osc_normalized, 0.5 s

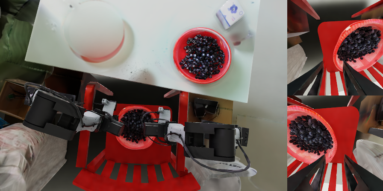R -41 -120 -130, -4 9 -99, 11 -99 -10, 47. L -49 123 -130, 1 -14 -99, 8 -99 14, 46. Camera 1 -8 846, 11 0 -99, 19 -98 2

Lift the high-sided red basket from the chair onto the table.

[0.000, -0.015, -0.085, -0.005, -0.002, 0.004, 0.06, -0.054, -0.007, -0.079, 0.004, -0.003, -0.006, 0.07]
